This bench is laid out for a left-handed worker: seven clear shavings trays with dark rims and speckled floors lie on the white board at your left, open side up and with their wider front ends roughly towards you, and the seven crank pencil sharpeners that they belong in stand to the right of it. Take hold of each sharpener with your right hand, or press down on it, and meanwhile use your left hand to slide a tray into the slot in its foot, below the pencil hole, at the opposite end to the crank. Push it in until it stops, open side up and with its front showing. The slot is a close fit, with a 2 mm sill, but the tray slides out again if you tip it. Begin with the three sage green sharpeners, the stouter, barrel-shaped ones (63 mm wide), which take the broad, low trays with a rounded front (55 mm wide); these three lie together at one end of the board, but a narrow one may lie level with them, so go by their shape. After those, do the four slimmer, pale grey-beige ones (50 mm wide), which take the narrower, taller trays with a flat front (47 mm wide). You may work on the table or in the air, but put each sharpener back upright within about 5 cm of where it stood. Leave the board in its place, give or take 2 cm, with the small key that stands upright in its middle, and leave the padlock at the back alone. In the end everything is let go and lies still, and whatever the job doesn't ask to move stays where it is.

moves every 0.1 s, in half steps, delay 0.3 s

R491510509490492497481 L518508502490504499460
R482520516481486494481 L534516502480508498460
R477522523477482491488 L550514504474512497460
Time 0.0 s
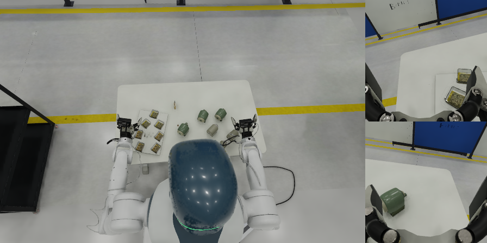C566 R604774384490494599599487509127e609771243 L432772377503497600598519498128e428767238

R473524525475480491500 L554514507472514498474
R474526527475478491500 L556516507472516498486
R474524527475478491500 L556518507472514497495
R476526527473480491500 L554524507472512497500
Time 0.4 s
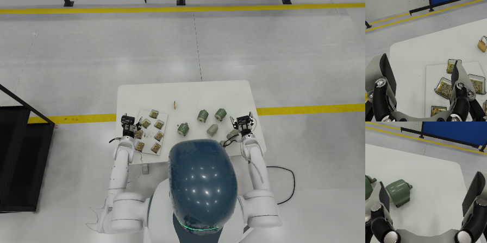C566 R599778387480509598597485521109e613769247 L438777377509513599598516489081e427766239

R474524529473480491500 L556528507474512497500
R474522529475478489500 L549536508478512497500
R474522529475478489500 L545544508480510498500
R476522529473480491500 L540550505482508498500
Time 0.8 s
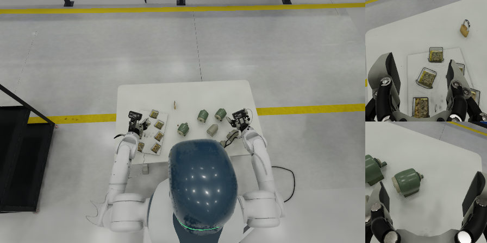C566 R593785393466530589591486539109e617767257 L449782377518534592597510477072e426766246

R476522531473480491500 L538550505484508498500
R476522531475480491500 L534554504486506498500
R474522531475480491500 L532554504488504499500
R483510520486488496500 L520534502494502499500
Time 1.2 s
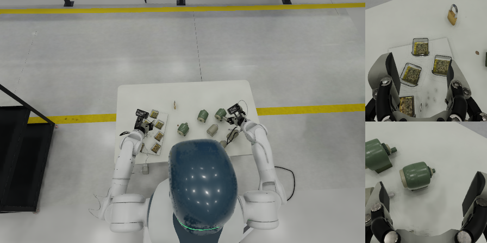C566 R588791398456550575583489555109e619763271 L457791378525546585595505470072e427767251

R485506520488490497500 L516530502494502499500
R484516516482486496500 L516532502494504499500
R482512518484486496500 L520536502492504499500
R490504515492494497500 L512522503
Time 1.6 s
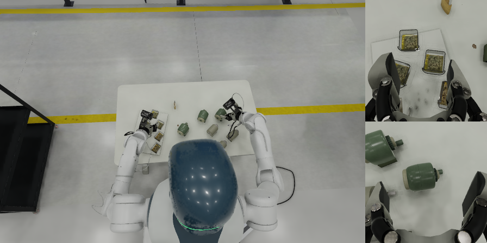C566 R583796402451562561575494566109e616759284 L462799378527551581594502467072e430768255

R491506511492496497500 L510516501
R489508507490494497500 L510518501498502500500
R489506509492492497500e498476530 L512518500
R491504509494494499500e503474527 L508514501496502500500
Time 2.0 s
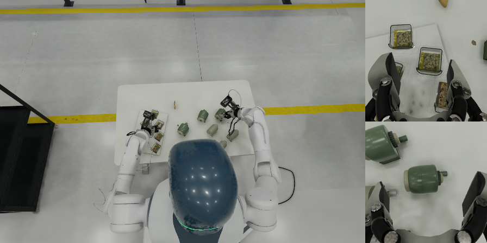C566 R581799405449569551570499571109e613755292 L465804379529554579594501466072e431768257

R499506508492496497500 L508514501
R499506508492496497500 L508514503
R493506507494494497500 L510514501496502500500
R493504505 L506510501
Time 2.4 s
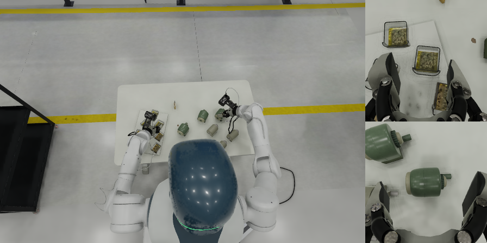C566 R579800406448572545567502574109e612752297 L466808379530556578593500464072e432768257

L504502502
Re508492503
Re508492503
R504500499
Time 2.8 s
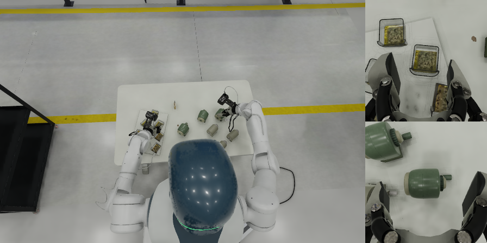C566 R578801408448574541565503576109e610749301 L467810379530557576593499464072e433769258

hold
hold
hold
hold
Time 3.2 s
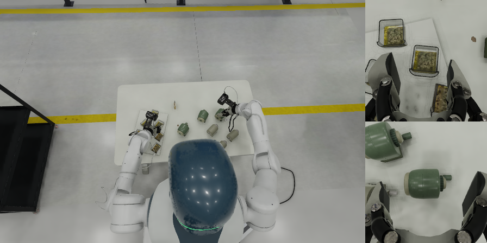C566 R578801408448575541565503576109e611748301 L467810379530557576593499464072e433769259

hold
hold
R498520500 L500514498
R496542500 L502528498500498500500
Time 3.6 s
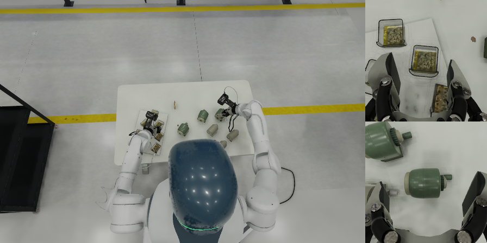C566 R578801407448575541565503576109e611748301 L467810379530557576593499464072e433769259

R497564496 L500540496
R497572494 L500546496
R499560494 L499540496
R499544496e490490513 L500530498
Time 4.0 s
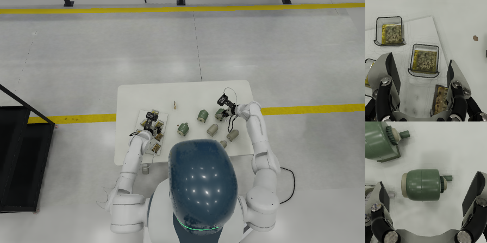C566 R578806408448574542565503576109e610749301 L468813379530557577593499464072e433769259

R498520500498498500460e497488512 L500512500500500500464
R504510499498498498460 L500502500500500500464
R502500502500500500460 L500498502502500500475
R498500500500500500460 L500498502502498500481
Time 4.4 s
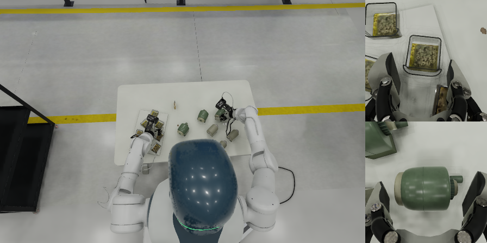C566 R577816407447574541564504576103e608749302 L468820379530557576593499464066e435769259

R498500500498500500460 L500500500500498500481
R498500500500500500460 L500500498500500500481
R498474500 L500472500
R498448500 L498444500
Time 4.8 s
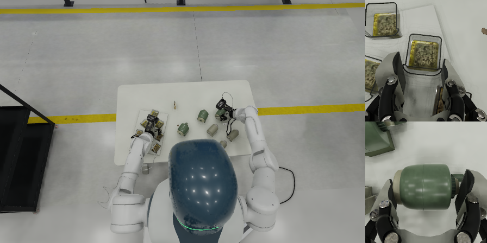C566 R578817407447575541564504577088e608748303 L468820379529557577594499465055e435769259

R501410504 L508418499
R502390502 L521412493502500500490
R488400500502500502490 L540434485500504500490
R472420495 L547460480
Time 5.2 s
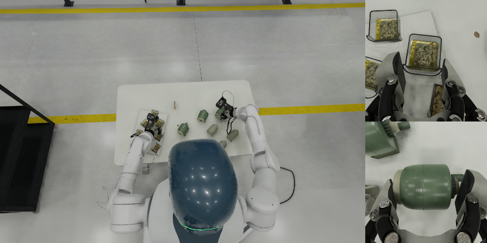C566 R577810407447575540564504577088e610748302 L468813378530558576593499465055e434769258

R475452493e514486502 L538484483
R463474489498496502490e506492503 L547486480500504500490
R450488482 L553486476498504502490
R430490479498496502490 L570484471498506502490
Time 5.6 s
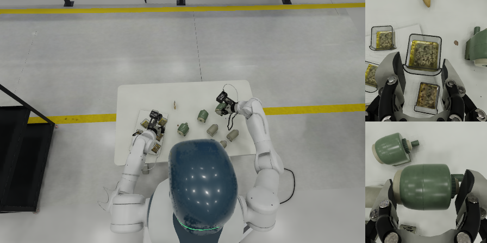C566 R573793406446574540564505576088e613747301 L476802375531558576593499463055e435770257

R426496477498494504490 L568484470
R429502475496496503490 L568484470498504500490
R429502475496496503490 L568484470498506500490
R427502475496496503490 L568480472
